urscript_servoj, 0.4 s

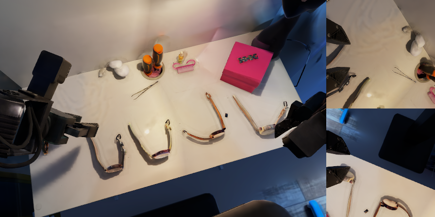R joints -79 -107 86 -151 -4 21 77, 224 -310 89, -4 10 -99, 93 38 0, 22. L joints -91 62 -85 -118 133 65 42, 382 148 93, 19 -28 -94, -64 -76 10, 42. Camera 163 13 698, 33 -9 -94, -27 -96 0
servoj([-1.3800, -1.8731, 1.4962, -2.6405, -0.0638, 0.3620, 1.3475]) # right
rq_move(201) # right
servoj([-1.5883, 1.0739, -1.4828, -2.0520, 2.3135, 1.1349, 0.7277]) # left
rq_move(150) # left

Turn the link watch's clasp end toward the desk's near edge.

rq_move(200) # right
servoj([-1.6241, 1.0994, -1.5373, -1.9394, 2.4502, 1.0974, 0.8737]) # left
rq_move(147) # left
